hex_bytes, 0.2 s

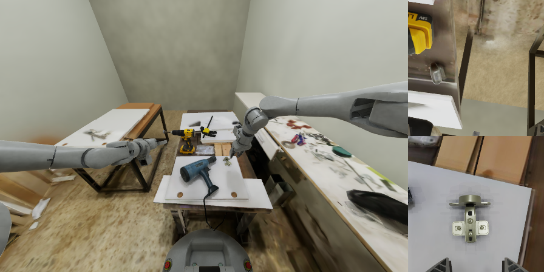R 201 546 528, -6 96 26, 97 0 24, 41. L -306 486 590, 3 54 84, -99 14 -6, 98. Base. Camera 704, 0 59 81, 100 0 0

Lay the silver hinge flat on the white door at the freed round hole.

872800A2A80780B7DCA848008008008008008002B9800800800
